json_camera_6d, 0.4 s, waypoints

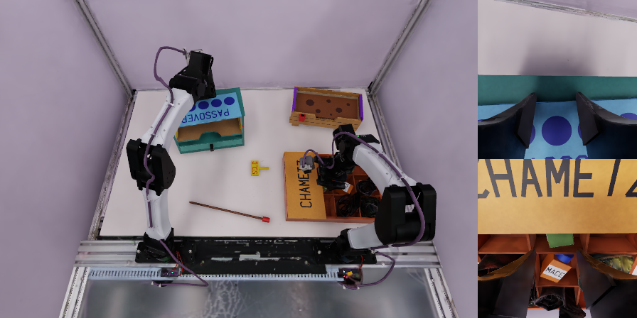R 322 80 946, -28 47 84, 3 -87 49, 56. L -138 -242 969, -10 -33 94, 98 -17 4, 53. Camera 954, -2 -49 -87
{"right": {"position": [0.322, 0.080, 0.946], "rotation": [-0.959, -0.166, -0.228, 0.033, -0.869, 0.494], "gripper": 0.056}, "left": {"position": [-0.138, -0.242, 0.969], "rotation": [-0.148, -0.930, -0.338, 0.984, -0.171, 0.042], "gripper": 0.053}}

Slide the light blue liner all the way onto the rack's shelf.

{"right": {"position": [0.322, 0.081, 0.946], "rotation": [-0.958, -0.167, -0.232, 0.033, -0.871, 0.491], "gripper": 0.056}, "left": {"position": [-0.130, -0.221, 0.964], "rotation": [-0.127, -0.941, -0.313, 0.987, -0.151, 0.053], "gripper": 0.054}}
